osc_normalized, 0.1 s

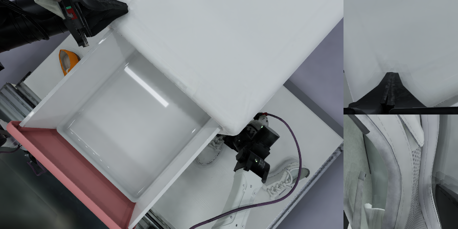R 489 -163 38, 31 48 -82, 12 -88 -46, 80. L 457 192 508, 90 -40 -15, -41 -91 -2, 0. Camera 364 -12 870, 4 4 -100, 68 -74 0

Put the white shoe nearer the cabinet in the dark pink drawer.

[0.028, -0.025, 0.069, 0.009, -0.025, -0.002, 0.13, -0.002, 0.000, 0.000, 0.000, 0.000, -0.008, 1.00]
